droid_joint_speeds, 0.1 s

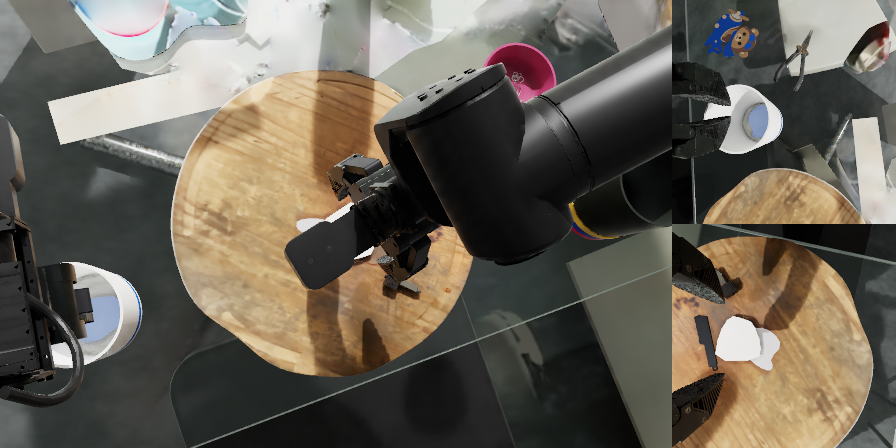R joints -62 -21 107 -111 -35 72 14, 246 -30 74, -2 6 -100, 97 24 0, 80. L joints -27 74 -52 -123 135 48 75, 252 294 197, 1 10 -100, -11 -99 -10, 14. Camera 203 141 867, 7 -18 -98, -32 -94 15

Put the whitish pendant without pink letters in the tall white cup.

[0.01, -0.01, 0.00, -0.01, -0.01, 0.01, -0.03, 0.16, 0.00, 0.00, 0.00, 0.00, 0.00, 0.00, 0.00, 0.86]
